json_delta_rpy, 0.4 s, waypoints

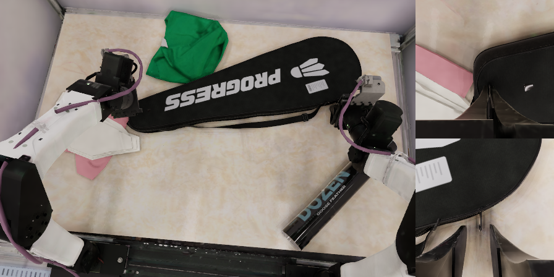R 481 -351 31, 85 6 -52, 7 -100 1, 26. L 406 257 47, 40 11 -91, 25 -97 0, 0. Camera 149 3 776, 25 3 -97, 10 -99 -1

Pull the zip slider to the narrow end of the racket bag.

{"right": {"position": {"x": 2.4, "y": 0.2, "z": 1.0}, "rotation": {"roll": 0.5, "pitch": -0.2, "yaw": -1.7}, "grip": 0.29}, "left": {"position": {"x": -6.5, "y": 4.3, "z": -10.0}, "rotation": {"roll": 0.1, "pitch": 1.3, "yaw": 0.3}}}
